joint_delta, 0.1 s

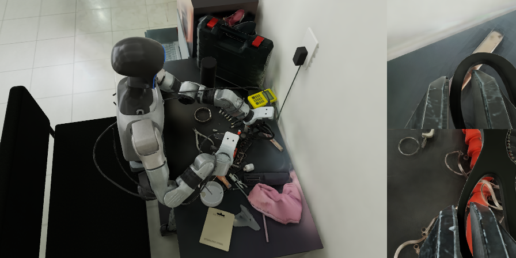R joints -17 -36 10 -27 7 57 51, 279 -102 58, 41 60 -69, 83 -56 1, 6. L joints -63 -1 -16 42 -18 44 4, 449 -45 58, 72 -36 -59, -43 -90 2, 10. Camera 55 -587 1056, 9 51 -85, 98 -18 0

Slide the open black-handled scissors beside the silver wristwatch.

R494502502499503501504494 L500503496494506501507490
